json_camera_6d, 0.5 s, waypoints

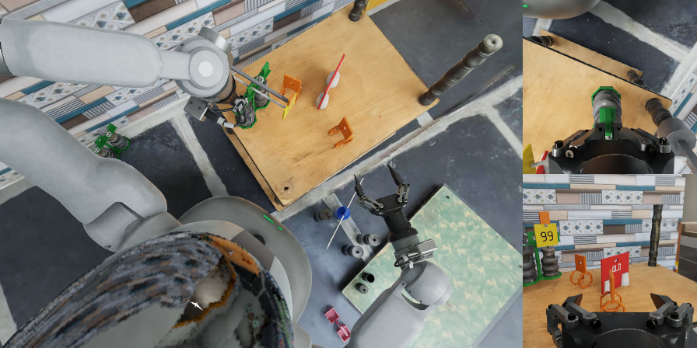R 300 -8 778, -28 -89 37, 96 -28 7, 97. L -63 -183 768, 14 -2 99, -84 -54 11, 8. Camera 1257, 0 -21 -98
{"right": {"position": [0.300, -0.008, 0.778], "rotation": [-0.042, -0.370, -0.928, 0.959, -0.276, 0.067], "gripper": 0.097}, "left": {"position": [-0.063, -0.183, 0.768], "rotation": [-0.531, 0.843, 0.089, -0.836, -0.538, 0.107], "gripper": 0.008}}

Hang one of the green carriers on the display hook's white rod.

{"right": {"position": [0.301, -0.008, 0.778], "rotation": [-0.043, -0.371, -0.928, 0.959, -0.274, 0.066], "gripper": 0.097}, "left": {"position": [-0.097, -0.202, 0.773], "rotation": [-0.532, 0.843, 0.081, -0.835, -0.538, 0.117], "gripper": 0.000}}
